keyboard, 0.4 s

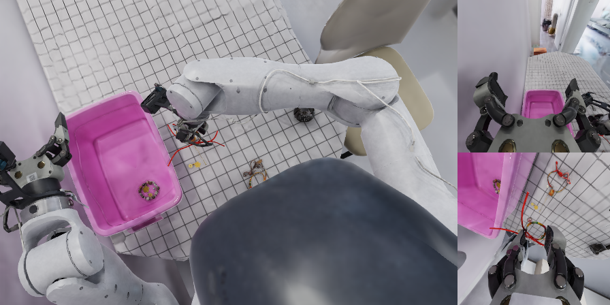R -102 837 203, -17 98 -14, 56 21 80, 40. L -361 552 145, -43 12 90, 90 0 43, 121. Camera 1043, 0 98 18, 100 0 0

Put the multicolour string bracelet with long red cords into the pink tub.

R> a90 r26 s59 i1 e2 j2 x4
